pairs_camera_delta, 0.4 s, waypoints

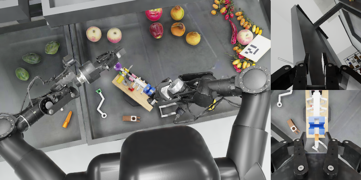R 81 11 1082, -27 3 96, 63 -75 20, 45. L -55 -146 927, 80 -58 13, -37 -31 88, 27. Camera 1314, 0 -23 -97

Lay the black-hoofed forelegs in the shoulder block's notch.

R: position x=+54 y=+38 z=+7 rotation rx=-1.5 ry=+4.3 rz=-19.4 grip=-23 | L: position x=+0 y=+0 z=+0 grip=-1
